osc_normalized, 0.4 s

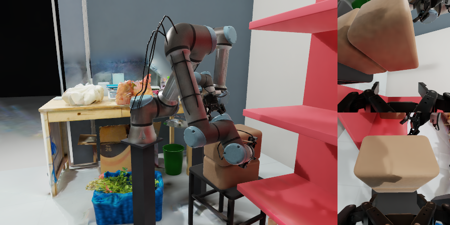R -227 -110 233, -43 24 -87, 49 87 0, 87. L -504 98 161, 8 -95 -29, -18 -30 94, 87. Camera -785 1114 557, 59 -78 -21, -79 -61 0

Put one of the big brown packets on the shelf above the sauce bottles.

[0.000, 0.000, 0.000, 0.000, 0.000, 0.000, -1.00, 0.002, 0.004, 0.000, -0.004, 0.001, 0.006, -1.00]
